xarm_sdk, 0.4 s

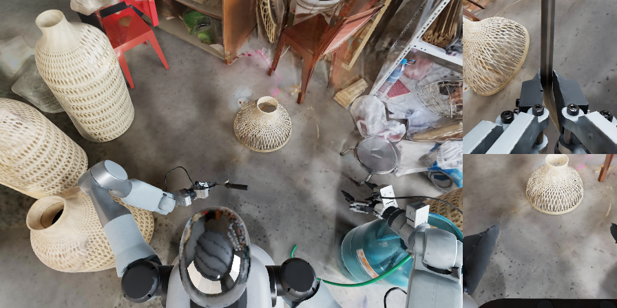R 295 -462 722, 75 30 -59, 35 -93 -2, 92. L 446 46 310, 48 -74 -47, -80 -16 -58, 10. Camera 10 -22 1554, 44 -1 -90, 0 -100 1
right.set_servo_cartesian([294.6, -461.7, 721.6, -178.5, -54.0, 19.5])
right.set_gripper_position(850)
left.set_servo_cartesian([446.1, 46.5, 310.0, -129.4, -41.8, -118.0])
left.set_gripper_position(91)

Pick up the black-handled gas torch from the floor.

left.set_servo_cartesian([444.6, 22.4, 370.2, -108.2, -41.5, -139.9])
left.set_gripper_position(0)
